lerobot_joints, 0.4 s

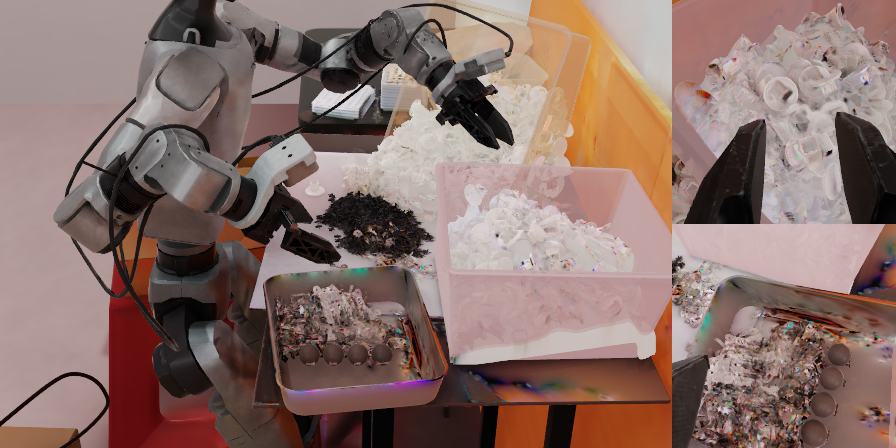R joints 28 -38 -71 -46 35 69 68, 160 -280 172, 74 33 -58, 37 -93 -6, 82. L joints -74 25 -28 8 -63 65 9, 400 -50 189, 60 -63 -50, -71 -71 4, 28. Camera 189 -1215 698, -1 88 -48, 100 1 0
{"right_j1.pos": 28.1, "right_j2.pos": -38.3, "right_j3.pos": -70.7, "right_j4.pos": -46.2, "right_j5.pos": 35.1, "right_j6.pos": 68.9, "right_j7.pos": 68.0, "right_grip.pos": 100, "left_j1.pos": -73.5, "left_j2.pos": 24.9, "left_j3.pos": -28.4, "left_j4.pos": 7.9, "left_j5.pos": -63.0, "left_j6.pos": 65.0, "left_j7.pos": 8.8, "left_grip.pos": 34}

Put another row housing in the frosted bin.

{"right_j1.pos": 28.1, "right_j2.pos": -38.3, "right_j3.pos": -70.7, "right_j4.pos": -46.2, "right_j5.pos": 35.1, "right_j6.pos": 68.9, "right_j7.pos": 68.0, "right_grip.pos": 100, "left_j1.pos": -42.0, "left_j2.pos": 54.7, "left_j3.pos": -10.9, "left_j4.pos": -30.9, "left_j5.pos": -72.8, "left_j6.pos": 65.5, "left_j7.pos": -3.5, "left_grip.pos": 26}
